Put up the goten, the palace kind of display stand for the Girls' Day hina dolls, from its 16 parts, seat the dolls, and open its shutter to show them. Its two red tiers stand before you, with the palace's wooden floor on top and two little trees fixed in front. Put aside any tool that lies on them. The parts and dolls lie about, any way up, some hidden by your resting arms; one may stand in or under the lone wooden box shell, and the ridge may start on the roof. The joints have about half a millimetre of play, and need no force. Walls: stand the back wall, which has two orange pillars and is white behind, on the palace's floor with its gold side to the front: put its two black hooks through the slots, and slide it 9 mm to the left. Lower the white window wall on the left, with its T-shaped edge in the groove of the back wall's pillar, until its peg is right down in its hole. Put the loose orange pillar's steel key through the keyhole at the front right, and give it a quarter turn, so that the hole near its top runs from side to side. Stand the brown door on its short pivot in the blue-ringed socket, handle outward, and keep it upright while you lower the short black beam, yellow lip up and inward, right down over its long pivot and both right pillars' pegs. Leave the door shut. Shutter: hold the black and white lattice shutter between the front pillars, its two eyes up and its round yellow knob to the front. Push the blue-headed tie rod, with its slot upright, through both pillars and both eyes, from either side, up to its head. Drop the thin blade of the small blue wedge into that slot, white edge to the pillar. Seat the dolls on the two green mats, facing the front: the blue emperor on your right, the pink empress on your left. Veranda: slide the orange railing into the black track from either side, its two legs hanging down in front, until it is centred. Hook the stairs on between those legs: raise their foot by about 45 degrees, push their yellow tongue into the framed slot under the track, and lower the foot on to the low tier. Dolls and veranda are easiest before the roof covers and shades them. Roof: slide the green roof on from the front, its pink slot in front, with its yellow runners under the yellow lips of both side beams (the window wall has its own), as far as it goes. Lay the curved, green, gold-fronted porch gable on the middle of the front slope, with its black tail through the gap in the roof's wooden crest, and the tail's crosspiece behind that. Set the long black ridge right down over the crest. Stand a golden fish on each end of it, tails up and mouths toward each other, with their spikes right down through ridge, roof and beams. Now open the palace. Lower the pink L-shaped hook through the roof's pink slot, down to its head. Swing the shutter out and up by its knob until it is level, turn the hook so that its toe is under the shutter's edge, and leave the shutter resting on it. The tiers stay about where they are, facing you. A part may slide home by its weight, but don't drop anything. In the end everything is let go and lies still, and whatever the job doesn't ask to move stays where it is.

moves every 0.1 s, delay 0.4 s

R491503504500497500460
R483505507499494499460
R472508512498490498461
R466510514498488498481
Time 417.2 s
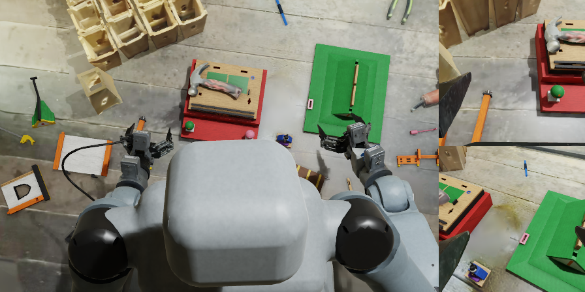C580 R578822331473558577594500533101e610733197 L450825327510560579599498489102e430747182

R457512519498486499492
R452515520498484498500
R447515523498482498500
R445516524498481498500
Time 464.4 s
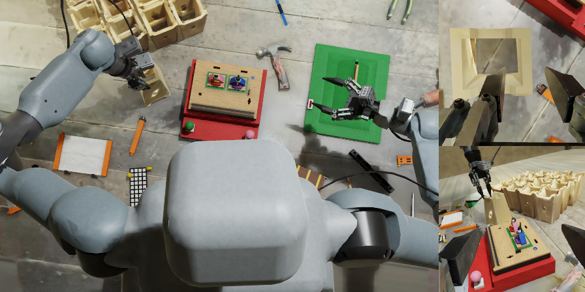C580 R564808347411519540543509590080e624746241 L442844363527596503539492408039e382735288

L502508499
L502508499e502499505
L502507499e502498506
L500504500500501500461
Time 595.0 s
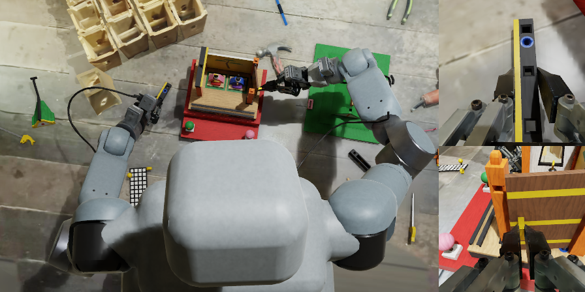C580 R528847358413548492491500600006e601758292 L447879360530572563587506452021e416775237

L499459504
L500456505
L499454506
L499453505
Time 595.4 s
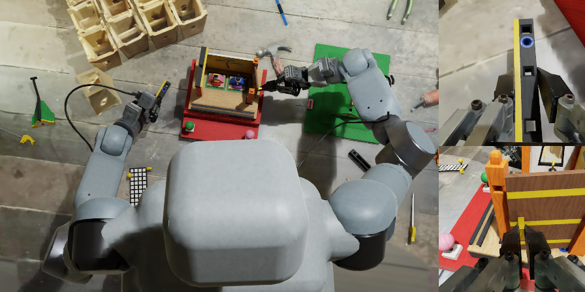C580 R528847358413548492491500600006e601758292 L447869360530572563587506452021e413773233

L499453505
L500454504
L500454504
L499454504
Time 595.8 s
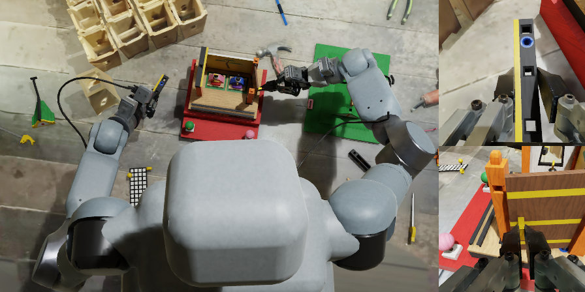C580 R528847358413548492491500600006e601758292 L447853360530572563588506452021e409769229

L501456505501499499490
L502459506501499498490e487493503
L504467506500499497490e487493505
L502474506500500498490
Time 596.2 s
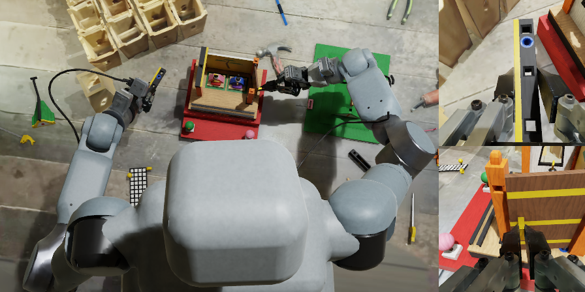C580 R528847358413548492491500600006e601758292 L447837361530572563588506452021e405766227

L506482506500499496490
L506488506500499496490
L510491506499499494490e498501507
L510491507499498494490e496500509
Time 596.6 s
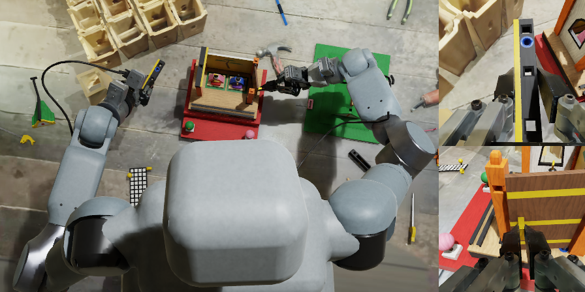C580 R528847358413548492491500600006e601758292 L449825362532572562588502453021e401765227

L510492507498498494490
L514493507498498493490
L518491509498498493490
L520492509497498494490e479489522
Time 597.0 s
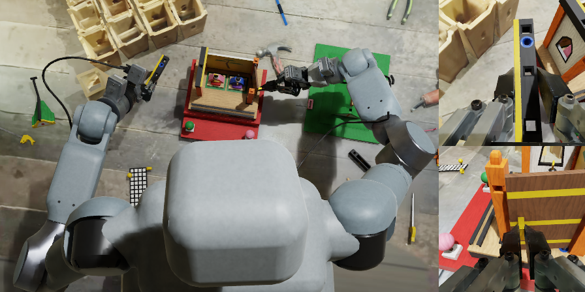C580 R528847358413548492491500600006e601758292 L453820364537570561589493454021e401765230

L519492509498498495490e483492522
L520493509498498495490
L518494508499498497490
L515494509500498500490
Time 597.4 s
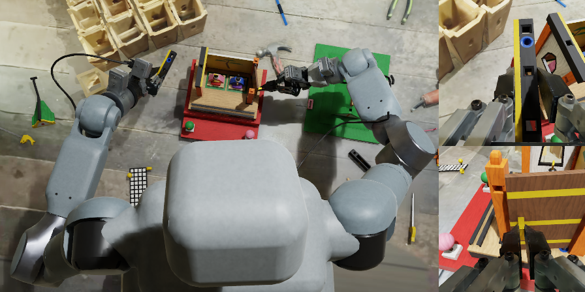C580 R528847358413548492491500600006e601758292 L461817367542569560589482458021e398764236

L517494507501498501490e494497517
L517493507501499502490
L517493507501499502490
L518491508501498501490e499500519
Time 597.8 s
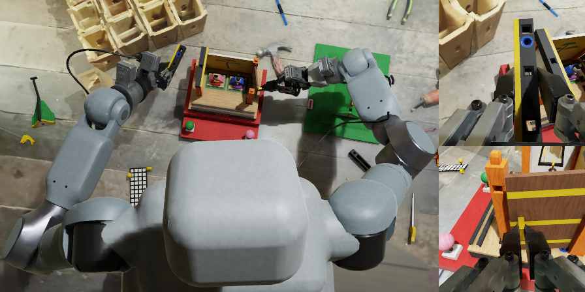C580 R528847358413548492491500600006e601758292 L466816369542568560590479461021e395763242

L518492507501498502490e497498521
L516493507502499504490
L517493507502499505490
L517494506502499506490e502500523
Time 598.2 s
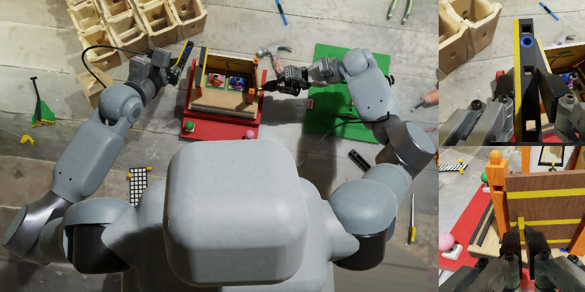C580 R528847358413548492491500600006e601758292 L473814371539569561591481464021e395764248

L517493506502499506490e501499525
L516494506502499506490
L517494507503499506490
L517494506503499506490
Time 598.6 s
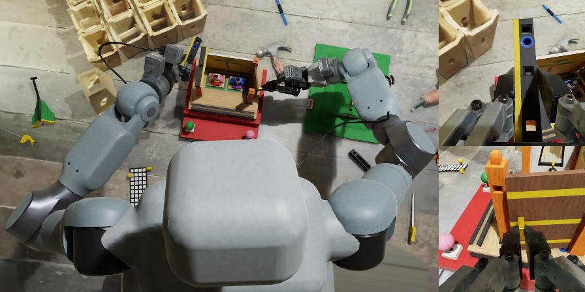C580 R528847358413548492491500600006e601758292 L478813374532571563593489465021e397764255

L516495506503498507490e508500526
L515496506503498507490e509499528
L516496507503499507490
L516496507502499507490
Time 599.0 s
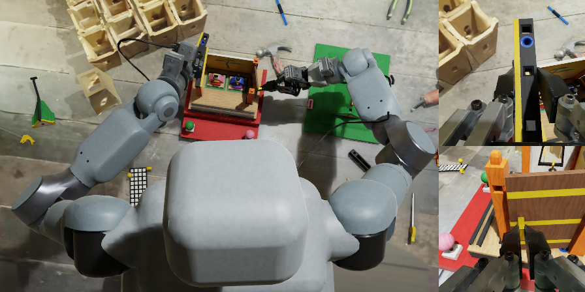C580 R528847358413548492491500600006e601758292 L484811376522571567595501468021e400765266

L517497507502498507490e517501527
L517497508503498508490
L518497508503498508490
L518497507503498507490e522501525
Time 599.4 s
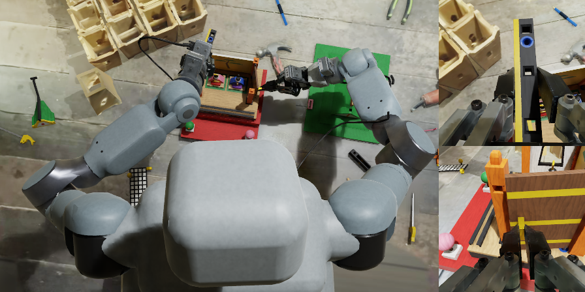C580 R528847358413548492491500600006e601758292 L490810378513571569595512470021e406766275

L521498509503498506490
L524498510502497504490
L525498510502497503490e528499524
L522498510502497504490e524494528
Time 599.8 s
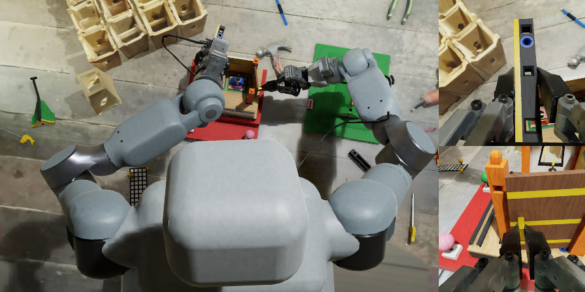C580 R528847358413548492491500600006e601758292 L496809380504569572594522474021e414768283

L527498513501497499490
L534499514499496493490
L532500513497496490490
L529500513497496489490e516490521
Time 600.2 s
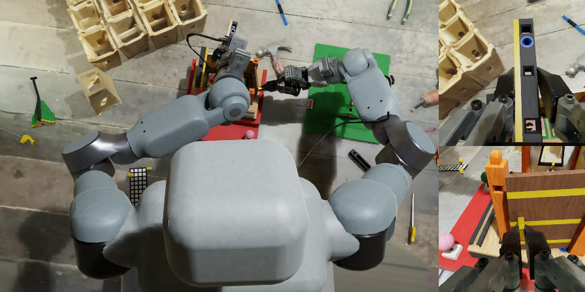C580 R528847358413548492491500600006e601758292 L505808384497567574593528478021e425768291

L521499510498496490490e506486523
L516498509499498493490
L512501501498499494490
L508502496498498495490
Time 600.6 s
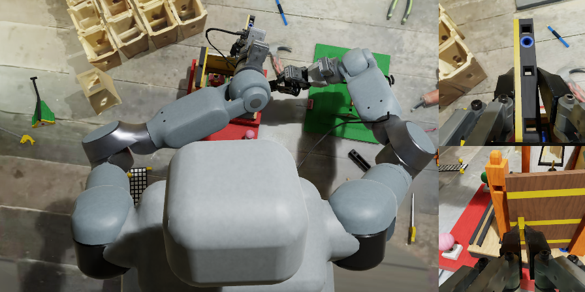C580 R528847358413548492491500600006e601758292 L520809388504570572598513482021e434767297

L504504485499498495490e492496503
L503505476499499495490e487497500
L498507470
L498509466
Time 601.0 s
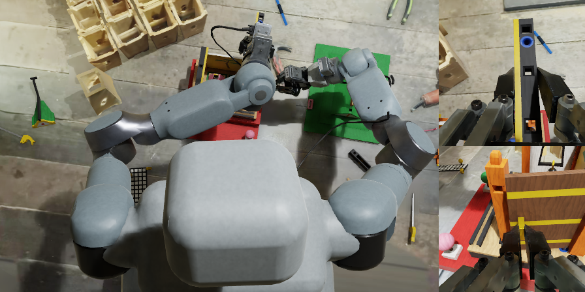C580 R528847358413548492491500600006e601758292 L525810388508571570599505484021e433765300

L498511465
L497510469
L497514479
L498519486
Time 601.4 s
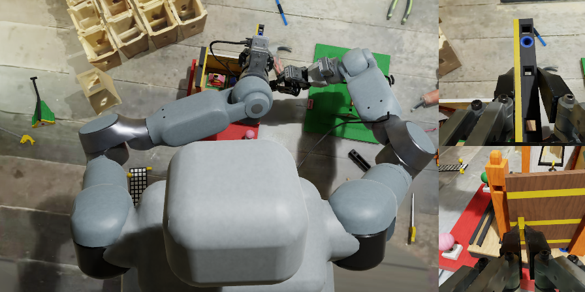C580 R528847358413548492491500600006e601758292 L524813378509571570599502485021e430766298

L498522491e499508485
L497523493e500508485
L497519495
L498512498
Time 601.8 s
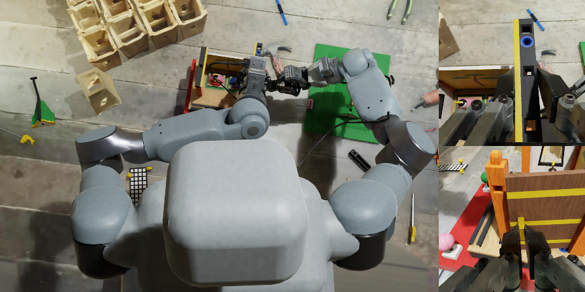C580 R528847358413548492491500600006e601758292 L523818368510571570599501484021e428768292

L499507499
L499503500
hold
hold
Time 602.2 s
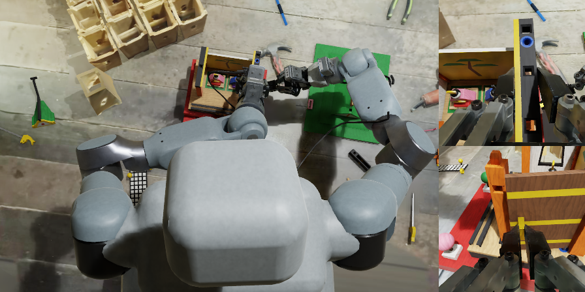C580 R528847358413548492491500600006e601758292 L523825366510571570599501484021e427770289

hold
hold
R500500501
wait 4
L499500501499500499490
hold
L498500501
hold
hold
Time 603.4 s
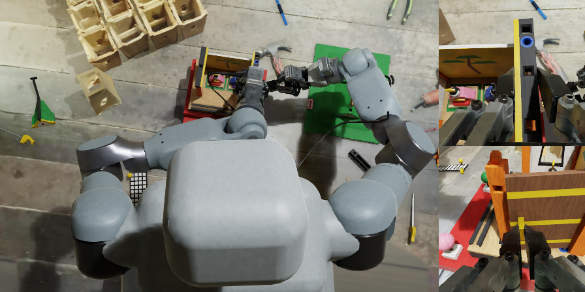C580 R528846358413548492491500600006e601758292 L523826366510571569599501485021e427771288

hold
hold
hold
L501501499
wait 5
L501502499
L501502499
L500503499
L500503500
L500503500
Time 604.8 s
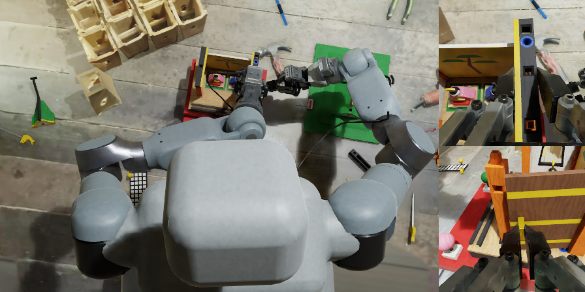C580 R528846358413548492491500600006e601758292 L522827366510572569599501485021e427770288

L500503500
L500503500
L500503500
L500502500
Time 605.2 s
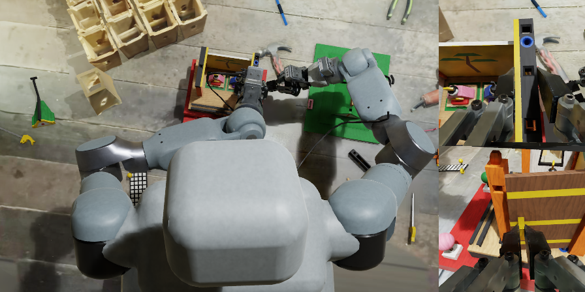C580 R528847358413548492491500600006e601758292 L522828366510572569599501485021e427771288

hold
hold
hold
hold
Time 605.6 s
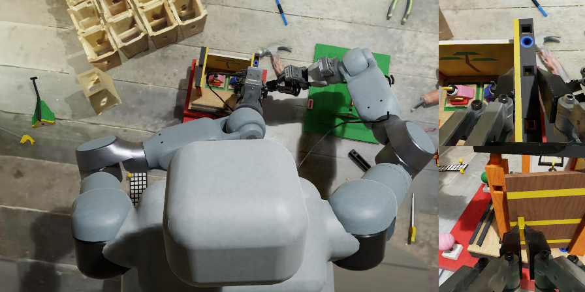C580 R528847358413548492491500600006e601758292 L522829366510572569599501485021e427771288

R500500501500500500514
R500500501500500500506
R499500501
R497499500
R497499500
R498498500
R498498500
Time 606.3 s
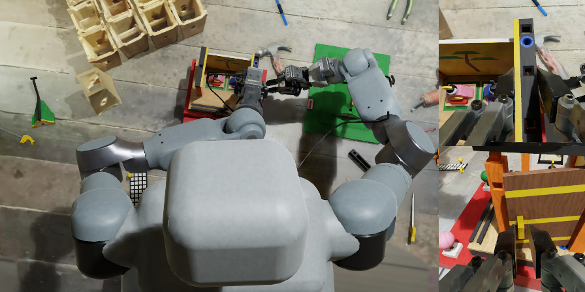C580 R528847358413549492492501600012e601758292 L522829366510572569599501485021e427771288

R498499500
R498499500
R498499500
R497498500
R497498500
R498498500
R498499500
R498499500
R498499500
R498499500
R498499500
R498499500
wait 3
L500499500501500499490
L500498500
L499500499
L500502499
L500503499
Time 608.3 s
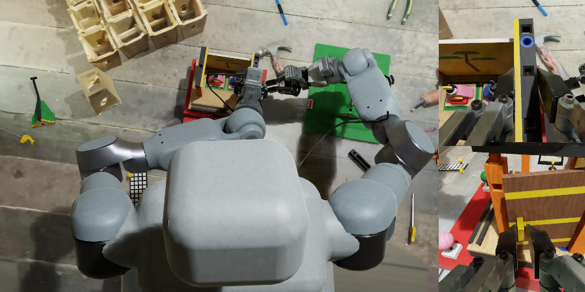C580 R528847358413548492491501600011e601758292 L523829366511571569599500485021e427771288

L499504499
L500504499
L500504499
L500505499
